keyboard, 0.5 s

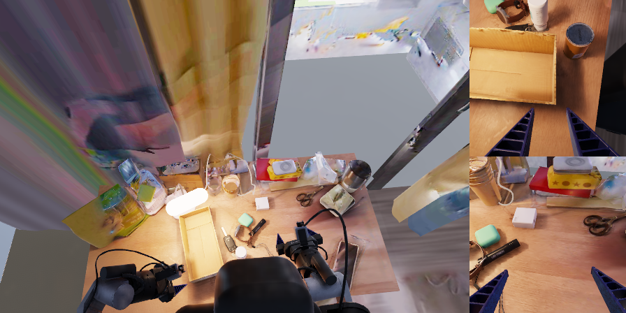R 198 1125 303, -20 59 78, 97 1 25, 103. L -203 1117 136, 61 76 22, 35 0 -94, 41. Camera 1235, -2 87 49, 100 2 0

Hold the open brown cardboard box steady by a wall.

L> d6 f8 s4 e2 x1
